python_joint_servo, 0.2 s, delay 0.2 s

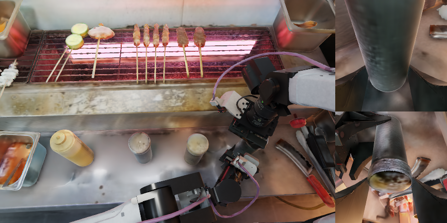R joints 12 101 55 -43 2 -43, 261 -263 151, 1 -2 -100, 83 -56 2, 62. L joints -75 176 98 79 -39 0, 254 -259 26, 81 -59 1, -59 -81 0, 57. Camera 59 9 708, 46 -2 -89, -2 -100 1
right.servo_j([0.212, 1.770, 0.961, -0.754, 0.028, -0.756])
right.gripper.move(0.062)
left.servo_j([-1.315, 3.080, 1.707, 1.385, -0.682, 0.009])
left.gripper.move(0.057)

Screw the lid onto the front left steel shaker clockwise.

right.servo_j([0.209, 1.746, 1.014, -0.851, 0.016, -0.856])
right.gripper.move(0.075)
left.servo_j([-1.316, 3.080, 1.707, 1.383, -0.693, 0.005])
left.gripper.move(0.044)
